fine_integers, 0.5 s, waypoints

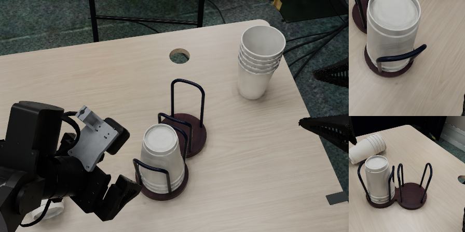R 250 -201 282, 51 79 -34, 85 -53 1, 94. L 239 112 175, 30 -63 -72, -82 -55 15, 94. Camera -94 82 819, 55 -11 -83, -19 -98 0
24994,-20075,28210,-19211,-10706,-13634,9400,23926,11188,17528,22798,-11213,8051,9400

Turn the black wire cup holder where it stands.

24999,-20097,28207,-19210,-10708,-13638,9400,24998,6576,14999,26109,-7646,10631,9400
